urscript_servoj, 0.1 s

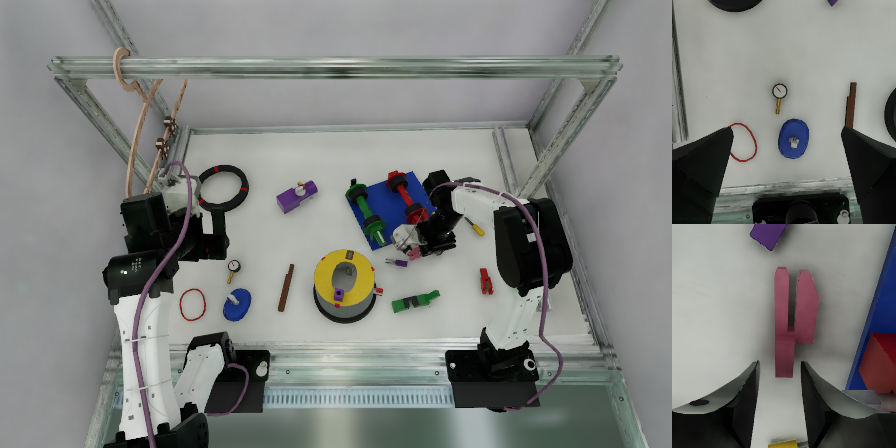R joints 15 106 66 -51 -14 -96, 305 -216 23, -10 24 -97, 93 36 -1, 35. L joints 10 46 65 -61 11 9, 218 312 270, 74 -6 -67, -8 -100 0, 89. Camera -167 16 969, 51 3 -86, -1 -100 -4
servoj([0.2606, 1.8583, 1.1518, -0.8962, -0.2497, -1.6838]) # right
rq_move(157) # right
servoj([0.1676, 0.8102, 1.1399, -1.0565, 0.1914, 0.1485]) # left
rq_move(4) # left

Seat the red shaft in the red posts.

servoj([0.2698, 1.8638, 1.1457, -0.8763, -0.2502, -1.6742]) # right
rq_move(156) # right
rq_move(2) # left
